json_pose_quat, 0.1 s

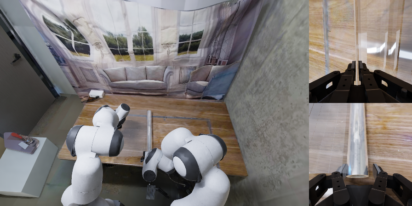R 364 1 32, 62 6 -78, 9 -100 0, 51. L 548 341 86, -4 47 -88, 7 -88 -47, 6. Camera -54 -47 1145, 66 4 -75, 8 -100 2
{"right": {"position": [0.364, 0.001, 0.032], "rotation": [0.015, -0.943, -0.041, -0.330], "gripper": 0.051}, "left": {"position": [0.548, 0.341, 0.086], "rotation": [0.242, -0.969, -0.040, 0.013], "gripper": 0.006}}

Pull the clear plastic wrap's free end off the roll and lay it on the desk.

{"right": {"position": [0.362, 0.000, 0.030], "rotation": [0.014, -0.944, -0.041, -0.328]}, "left": {"position": [0.550, 0.343, 0.085], "rotation": [0.242, -0.969, -0.041, 0.011], "gripper": 0.000}}
